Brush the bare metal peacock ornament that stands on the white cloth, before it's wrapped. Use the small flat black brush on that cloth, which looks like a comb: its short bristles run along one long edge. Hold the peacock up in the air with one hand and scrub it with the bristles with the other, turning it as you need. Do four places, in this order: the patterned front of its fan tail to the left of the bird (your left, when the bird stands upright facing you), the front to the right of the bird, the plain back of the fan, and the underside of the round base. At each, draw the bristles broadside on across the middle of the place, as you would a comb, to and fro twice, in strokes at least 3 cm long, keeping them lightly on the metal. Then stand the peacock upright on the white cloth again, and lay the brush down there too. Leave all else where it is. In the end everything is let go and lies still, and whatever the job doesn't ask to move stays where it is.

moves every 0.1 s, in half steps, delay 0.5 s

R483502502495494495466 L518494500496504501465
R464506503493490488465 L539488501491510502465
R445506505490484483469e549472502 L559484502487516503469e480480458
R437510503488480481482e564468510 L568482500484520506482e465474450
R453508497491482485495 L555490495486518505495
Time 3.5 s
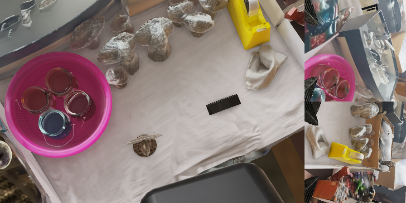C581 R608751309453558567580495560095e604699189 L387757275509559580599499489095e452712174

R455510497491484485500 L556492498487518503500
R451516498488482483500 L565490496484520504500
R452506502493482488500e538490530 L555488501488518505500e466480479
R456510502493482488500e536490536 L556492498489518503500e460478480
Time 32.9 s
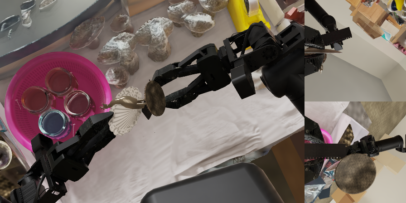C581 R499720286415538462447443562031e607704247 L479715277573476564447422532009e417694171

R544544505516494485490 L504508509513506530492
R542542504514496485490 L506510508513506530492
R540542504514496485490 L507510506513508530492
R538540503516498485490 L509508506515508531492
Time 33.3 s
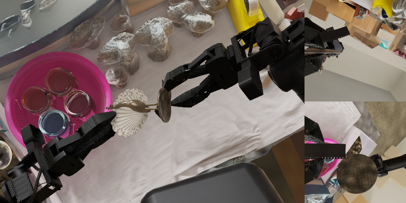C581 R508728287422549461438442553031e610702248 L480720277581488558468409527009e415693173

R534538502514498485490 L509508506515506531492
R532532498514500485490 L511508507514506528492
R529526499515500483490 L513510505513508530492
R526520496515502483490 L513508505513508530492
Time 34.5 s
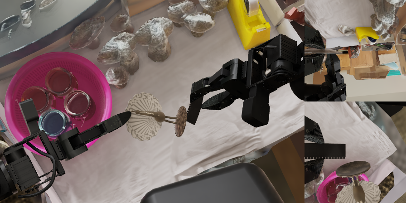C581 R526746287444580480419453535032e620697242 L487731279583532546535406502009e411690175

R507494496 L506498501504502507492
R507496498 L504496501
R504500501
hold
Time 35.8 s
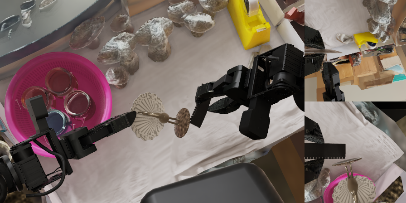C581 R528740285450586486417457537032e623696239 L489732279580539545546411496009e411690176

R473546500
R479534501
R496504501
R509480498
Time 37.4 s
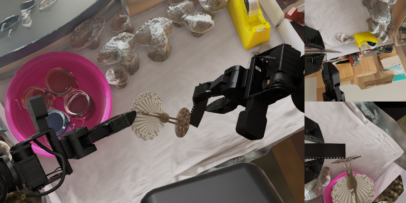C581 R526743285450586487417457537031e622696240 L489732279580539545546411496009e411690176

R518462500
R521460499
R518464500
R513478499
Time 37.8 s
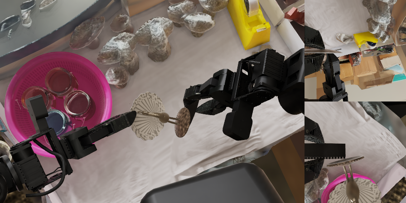C581 R522750285450585486417457537031e620698240 L489732279580539545546411496009e411690176

R508482500
R509482498
R508482500
R506486500
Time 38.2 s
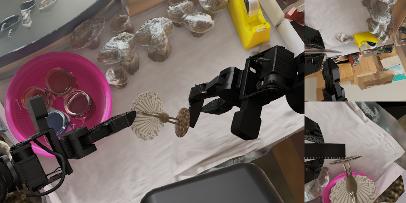C581 R526742285450585487417457537031e622696240 L489732279580539546546411496009e411690176

R508494500
R510500500e514486501
R511504499e514486501
R513506497
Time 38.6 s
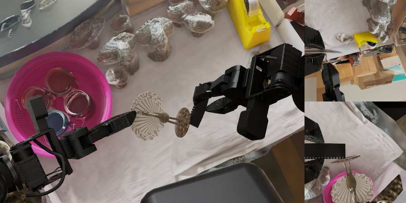C581 R527739285450585487417457537031e624695240 L489732279580539546546411496009e411690176

R509504496
R506502500
hold
hold
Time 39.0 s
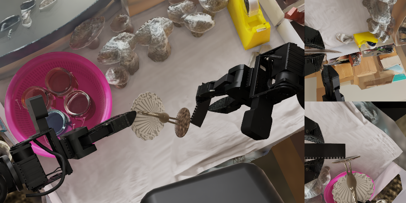C581 R529738285450585487418457537031e626693240 L489732279580539546546411496009e411690176

hold
hold
R502504500501498496490 L501516502504498507492
R504508501502496492490 L502532507508498516492
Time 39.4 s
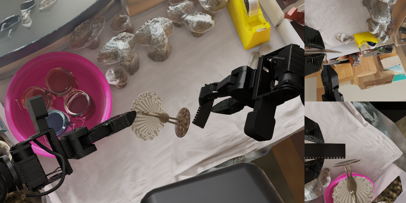C581 R530739284450585487417457537031e627692239 L489732279580539546546411496009e411691176

R509522506503494488490 L508542508511498523492
R512534509503494486490 L510550511514496528492
R514550512504492484490 L515548508513498530492
R513560514502492484490 L517544506511498530492
R515566514501494486490 L517536508512500528492
R515566514501494488490e486504521 L517532506510500527492
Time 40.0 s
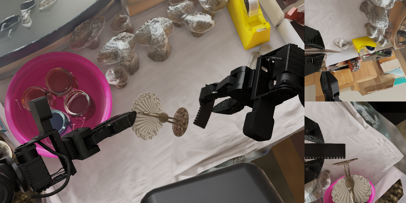C581 R531741285454588486415461534031e626692241 L489739281574547549557418492009e413692174

R510550511500494492490e489502518 L513520505507500520492
R511552513502494490490 L513516505506502516492
R513562516502494490490 L508524508507502522492
R510560509500494492490 L511522505505502522492
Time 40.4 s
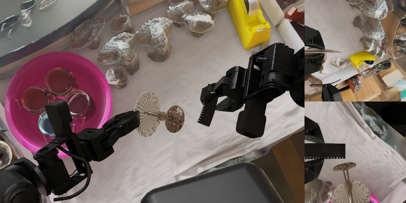C581 R535753287465593486409470529031e623694245 L490750282561558554574435487009e417696173

R510560511500496490490 L516520504505502520492
R509564513500494490490 L511524505505502522492
R508562510500494492490 L512524503503504521492
R509564513500494490490 L512524503505504522492
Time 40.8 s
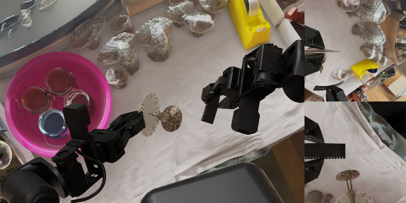C581 R538765290473595486406477525031e620695248 L491756283550565557585449484009e421699174

R508568510499494489490 L509526504504504524492
R504560509498494491490 L512526501501504521492
R503558511500494490490 L509528504501504523492
R503558511500494490490 L505530505502504523492
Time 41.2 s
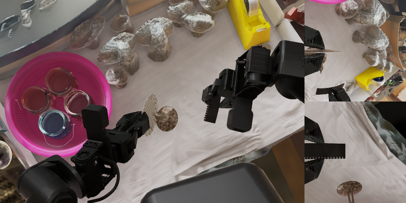C581 R541778292480597485404483521031e616698251 L493762283540572557591464481009e424702177

R500550506498494491490 L507526504501504521493
R499526506 L506514501499502512492e521514507
R497522505501496496490 L505512505501502511492e521512507
R499526504501496496490 L499518506501502513492
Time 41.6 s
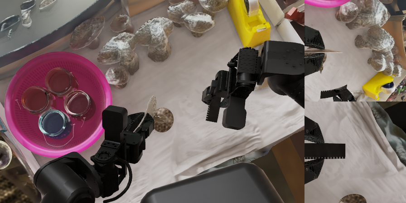C581 R544792294488598484402491517031e610700254 L494768283528577557596481479009e428706180

R498526500499496496490 L502520500499502512493
R498520501499496496490 L499514504500502510493
R495516503 L501512504500502508492
R495512503501498496490 L499510504500500508493
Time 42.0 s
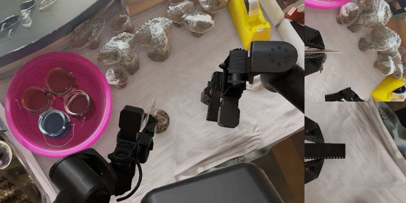C581 R545799295493598483401496514031e604702257 L495773284520579557597493477009e432709183

R498512501 L500508502500500506493
R496506501 L499502504
R498506501 L499504504
R498508501 L499506506
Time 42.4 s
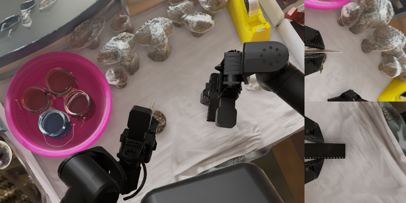C581 R545804295496598482401498512031e601702259 L495777283515581556597500475009e435710185

R498512500 L499510504
R498508501 L499504504
R496502501 L496504501
L496504499
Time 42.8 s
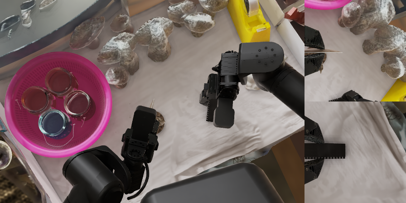C581 R545806295498598483401500512031e599703259 L495778283513582556597502475009e436711186

L496504499
L496504499
L496504499
L496504499
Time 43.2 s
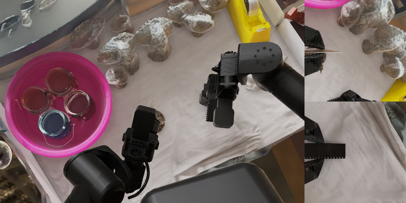C581 R545807295498598483401500512031e598703260 L496779284513581557597502475009e436711186

L496504499
L496504499
L496504499
L497504497
L497504497
L497504497
L497504497
R500500500500500500518 L497504497500500502514
R500500500500500500518 L497504497500500502514
R500500500500500500516 L496502499500500502511
R500500500500500500508 L500498502500500500505
L501496502
L501496502
L499496504
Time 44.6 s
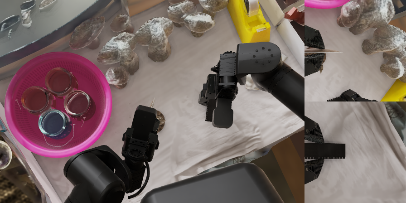C581 R545807295498598483401500512041e598703260 L495780283512582556597502475016e436711186

hold
R501490502 L499490496
R501480502 L499484489
R502452509 L495464472500500500528
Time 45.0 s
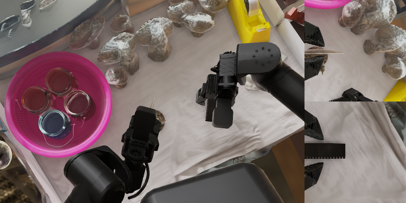C581 R545807295498599483401500512048e598703260 L495780283512582556597503475020e436711186

R505432514 L490446458500500500528
R503418519500500500516 L487434452500500500537
R505412520500500500516 L486428447500500500524
R502448515501500502513 L491456469500500500515
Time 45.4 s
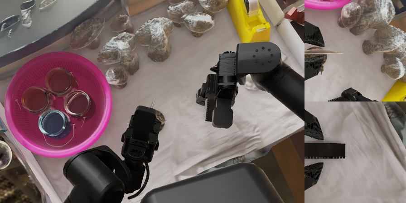C581 R544805295498598483401500511048e599702260 L495777283513582556597502475020e435710185

R504484509502500500506 L496488491500500500506
hold
hold
hold
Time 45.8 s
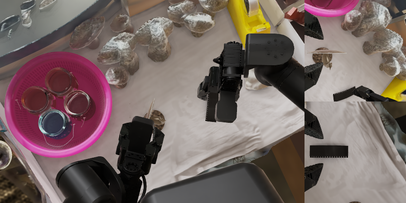C581 R545789297499598482401501511059e603701260 L493765274512582556597503475058e433708180

hold
hold
hold
hold
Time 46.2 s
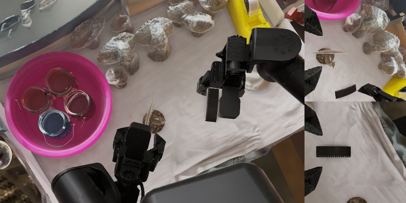C581 R545788299498598482401500511064e605700260 L493763273512582556597503475063e433707177

hold
hold
hold
hold
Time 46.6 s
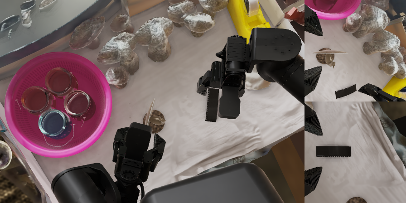C581 R545788299498598482401500511064e605700260 L493763272512582556597503475063e433707177

hold
hold
hold
hold
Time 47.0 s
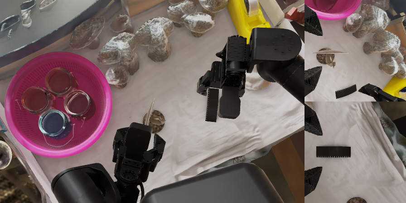C581 R545787299498598482401500511064e605700260 L493763272512582556597503475063e433707177

done
